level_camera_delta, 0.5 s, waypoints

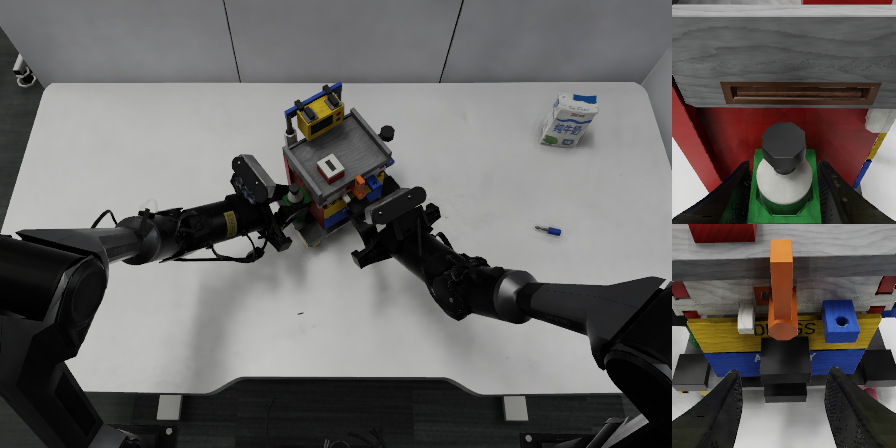R 52 726 361, -49 51 71, 83 1 56, 44. L -65 744 394, 72 50 49, 56 0 -83, 32. Camera 840, 0 90 43, 100 0 0

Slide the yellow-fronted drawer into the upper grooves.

R489513517500500500501 L500500500500500500468
